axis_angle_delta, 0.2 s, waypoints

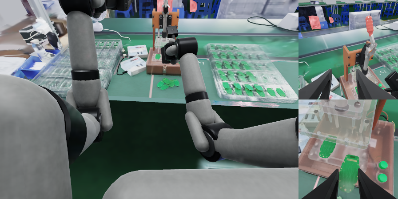R 691 -28 117, 81 10 -58, 14 -99 2, 27. L 674 134 362, 86 -48 -17, -49 -87 0, 34. Base. Camera 63 60 483, 69 1 -72, -1 -100 -3

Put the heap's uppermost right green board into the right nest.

right rotation: 0.95 0.25 0.17 0.3; gripper: 1.7
left rotation: 0.16 0.09 0.98 0.1; gripper: 3.5
base: 0.0 0.0 0.0
